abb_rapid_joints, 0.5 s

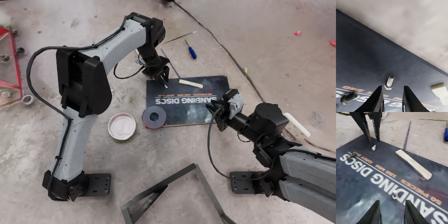R joints 22 69 5 41 -17 -7, 263 -152 84, 71 60 -38, 64 -77 -1, 24. L joints -27 147 132 -78 25 -71, 396 23 33, -24 -36 -90, 71 -70 9, 21. Camera 55 13 567, 35 -1 -94, -1 -100 1
T_ROB_R: MoveAbsJ [21.9,69.1,5.1,40.7,-16.8,-6.6], vmax, fine, tool0;
T_ROB_R: g_MoveTo 24.4;
T_ROB_L: MoveAbsJ [-27.4,147.4,132.2,-77.6,25.4,-71.1], vmax, fine, tool0;
T_ROB_L: g_MoveTo 20.9;

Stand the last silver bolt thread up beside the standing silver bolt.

T_ROB_R: MoveAbsJ [21.8,69.0,5.1,40.7,-16.8,-6.7], vmax, fine, tool0;
T_ROB_R: g_MoveTo 24.6;
T_ROB_L: MoveAbsJ [-27.4,148.4,131.1,-76.7,25.5,-71.5], vmax, fine, tool0;
T_ROB_L: g_MoveTo 20.4;
